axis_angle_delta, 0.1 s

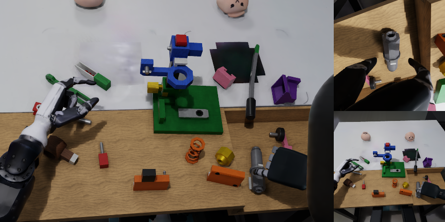R 343 -195 11, 36 0 -93, 27 96 11, 51, tips -3 89 170, -5 157 186, -16 93 120, -33 96 122, -55 97 120. L 489 220 158, 19 -98 -2, 97 18 15, 31, tips 0 110 158, 0 164 168, 8 104 106, 27 105 107, 46 109 110. Camera 3 195 849, 53 -16 -83, -9 -99 13

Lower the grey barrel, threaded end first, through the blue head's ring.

right position: -0.7 0.0 -0.6; rotation: -0.79 -0.43 0.43 3.1; gripper: 5.8; thumb: 0.0 0.0 0.0; index: 0.0 -0.1 0.0
left position: 0.1 0.2 0.3; rotation: -0.11 0.84 -0.53 0.7; gripper: 3.7; thumb: 0.0 0.1 0.0; index: 0.0 0.0 0.0
